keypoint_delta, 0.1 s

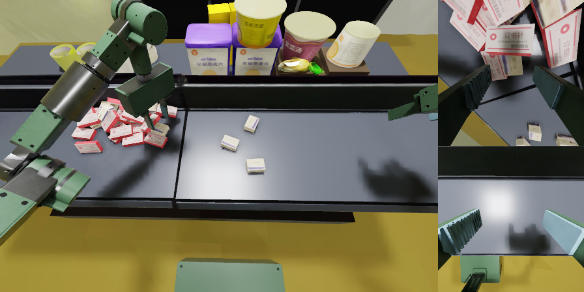R 445 329 250, 0 93 37, 100 0 -2, 86. L -206 452 336, -9 99 -14, 52 17 84, 59. Base. Head 14 41. Camera 520, -2 89 46, 100 2 0

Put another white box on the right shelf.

R500500500 L501505501497500493500500502 B500500500 E499500
